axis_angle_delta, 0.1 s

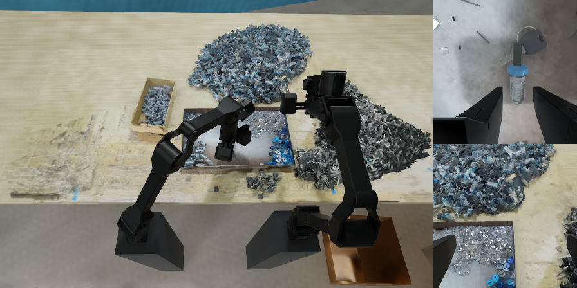R 351 -279 284, 78 -2 -63, -1 -100 2, 86. L 312 -33 38, -2 4 -100, -98 20 3, 23. Camera -173 24 906, 50 -2 -87, -1 -100 2

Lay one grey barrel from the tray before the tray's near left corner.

right position: 0.0 0.0 0.0
left position: 0.1 0.0 1.5; rotation: -0.14 -0.21 0.97 0.3; gripper: 2.4
